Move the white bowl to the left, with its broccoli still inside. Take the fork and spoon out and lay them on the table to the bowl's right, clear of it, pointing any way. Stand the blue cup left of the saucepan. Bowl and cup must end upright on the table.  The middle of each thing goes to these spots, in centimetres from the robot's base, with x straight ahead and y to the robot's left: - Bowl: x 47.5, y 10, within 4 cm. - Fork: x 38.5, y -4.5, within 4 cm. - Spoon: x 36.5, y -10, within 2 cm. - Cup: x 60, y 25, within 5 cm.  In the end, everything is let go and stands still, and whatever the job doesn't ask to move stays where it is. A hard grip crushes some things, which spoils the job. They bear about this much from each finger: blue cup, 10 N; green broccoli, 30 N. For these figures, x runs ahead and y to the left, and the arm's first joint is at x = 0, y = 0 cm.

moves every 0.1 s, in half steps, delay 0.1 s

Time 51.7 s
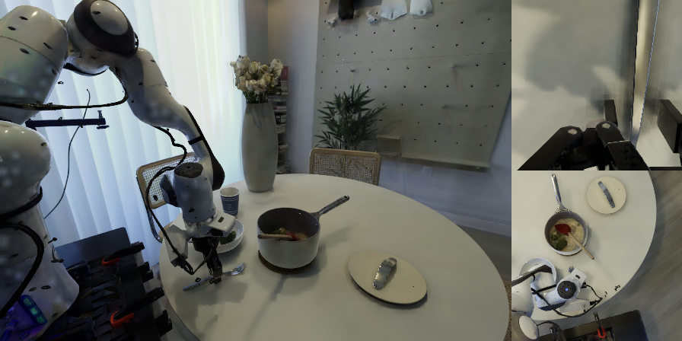C520 R466638393509599505455500589032e408479408

R498496503
R499496502
R499496502
R499496502
R499496502
R499496502
hold
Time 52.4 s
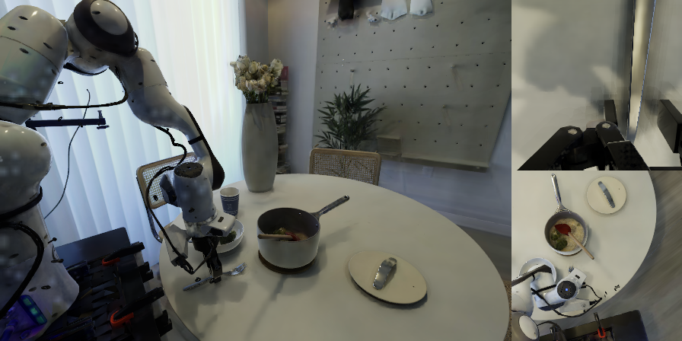C520 R466638394509599505455500589032e408479408

hold
R498498496
R498498496
R498498496
R498498496
R498498496
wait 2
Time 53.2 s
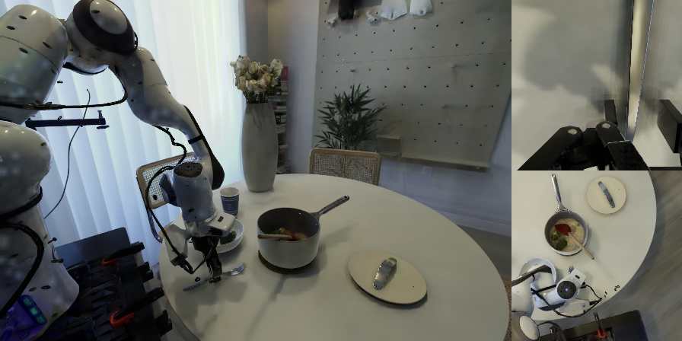C520 R466638394509599505455499589032e407478408

hold
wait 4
R503480499
R503462499
R496424509499498504500
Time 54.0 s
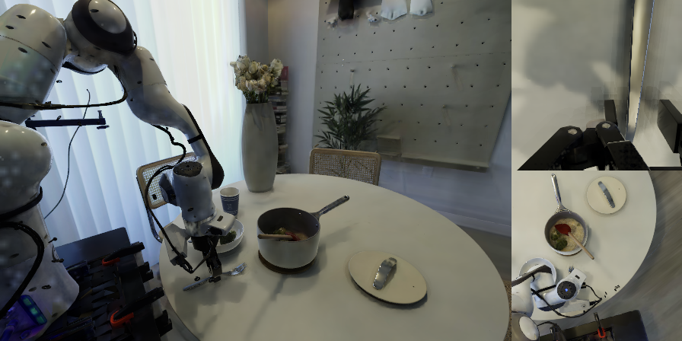C520 R466637393509599505455500589032e407477407

R491396521500498512500
R487408523501500513500
R477414542503500521500
R472440535503502521500
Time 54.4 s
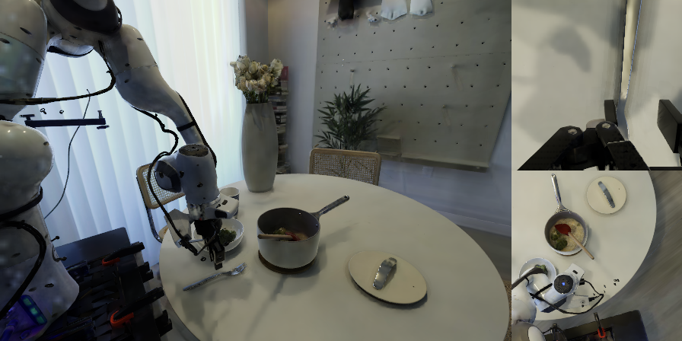C520 R468626396506600503452500588032e404468399

R463440550499500535500
R458454564498498539500
R458462578495498540500
R464472587495498537500
